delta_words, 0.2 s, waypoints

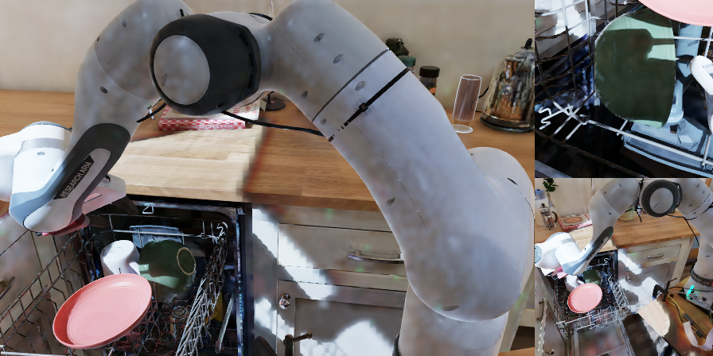R -326 519 822, 43 69 58, -88 46 11, 79. Camera 459, 0 46 89, 100 0 0

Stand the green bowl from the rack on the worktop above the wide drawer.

R left 5 down 10 near 11 tipnear 1 cw 2 close 1
